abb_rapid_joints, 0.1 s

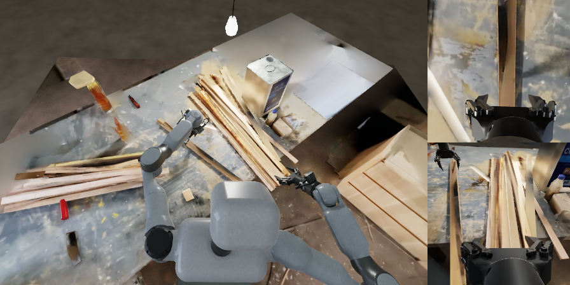R joints 30 -27 -68 125 64 -33 -27, 404 -356 193, 64 36 -67, 55 -83 8, 89. L joints 156 73 -117 -46 15 -10 81, 679 183 82, 12 13 -98, -77 64 -1, 89. Camera -86 39 1273, 53 -1 -85, 1 -100 2
T_ROB_R: MoveAbsJ [30.4,-26.7,-67.7,125.1,63.6,-32.7,-27.2], vmax, fine, tool0;
T_ROB_R: g_MoveTo 89.4;
T_ROB_L: MoveAbsJ [155.9,72.9,-117.3,-46.3,15.3,-10.2,80.8], vmax, fine, tool0;
T_ROB_L: g_MoveTo 89.4;

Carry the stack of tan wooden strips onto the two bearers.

T_ROB_R: MoveAbsJ [25.0,-11.4,-70.4,126.4,67.5,-32.3,-15.9], vmax, fine, tool0;
